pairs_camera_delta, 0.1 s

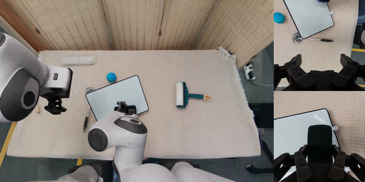R -59 106 742, 17 -11 98, 5 99 10, 52. L -282 30 579, 1 37 93, 3 93 -37, 85. Camera 870, -1 -38 -92

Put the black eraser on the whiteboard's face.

R: position x=-26 y=-28 z=+15 rotation rx=+7.0 ry=-1.8 rz=-1.1 grip=-40
